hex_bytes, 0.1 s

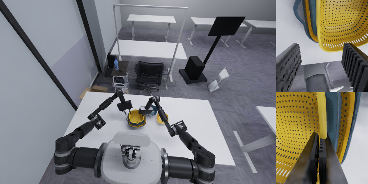R 76 1135 646, -25 97 -4, 95 26 16, 2. L -89 1067 630, 30 89 -35, 95 -26 16, 44. Camera 1270, 1 75 66, 100 -2 0

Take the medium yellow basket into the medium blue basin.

802808840800800800FFF7F27DB7C780080080073B
